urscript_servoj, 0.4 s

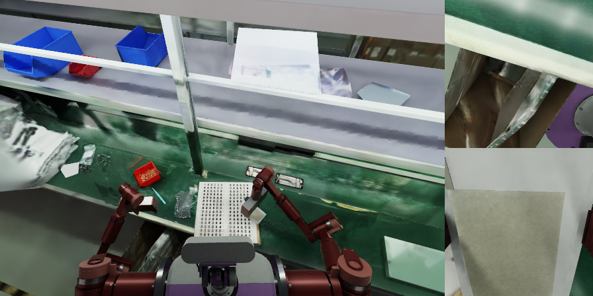R joints 144 -77 -130 -92 49 124 4, 406 -161 44, 0 0 -100, 73 -69 0, 75. L joints 59 71 -66 -112 -36 127 -38, 390 407 79, 5 -2 -100, 0 -100 2, 92. Camera -78 -19 1217, 62 1 -79, -1 -100 -2
servoj([2.5108, -1.3393, -2.2696, -1.6138, 0.8469, 2.1619, 0.0613]) # right
rq_move(48) # right
servoj([1.0278, 1.2334, -1.1568, -1.9628, -0.6305, 2.2120, -0.6591]) # left
rq_move(0) # left

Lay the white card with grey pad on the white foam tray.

servoj([2.5086, -1.5864, -2.2297, -1.4332, 0.6251, 2.1577, 0.5756]) # right
rq_move(79) # right
